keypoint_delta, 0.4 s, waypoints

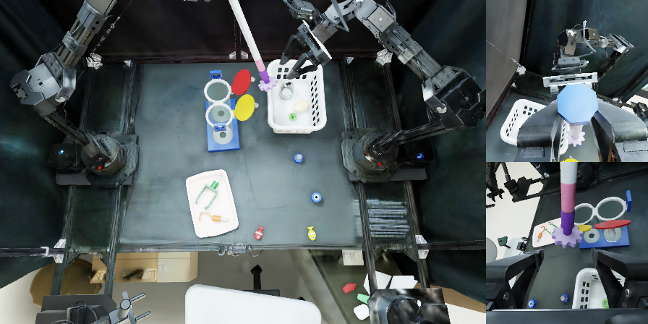R 114 667 463, -71 59 -38, -16 39 91, 59. L -19 473 527, 97 22 6, 14 -35 -93, 14. Camera 1021, 0 96 29, 100 0 0

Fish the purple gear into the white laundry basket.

R494503491490503509499503520 L498498500498502511502492486
